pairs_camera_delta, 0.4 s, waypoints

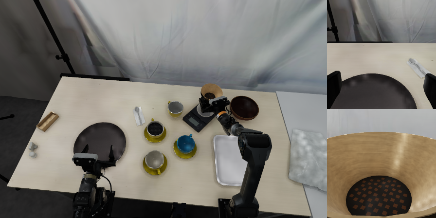R 254 -61 1103, -34 -66 67, 94 -28 20, 100. L -283 173 876, -2 -74 67, 100 4 7, 100. Camera 1023, 2 -56 -83

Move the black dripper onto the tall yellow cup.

R: position x=+1 y=+0 z=+0 rotation rx=+0.0 ry=+0.0 rz=+0.3 grip=-13
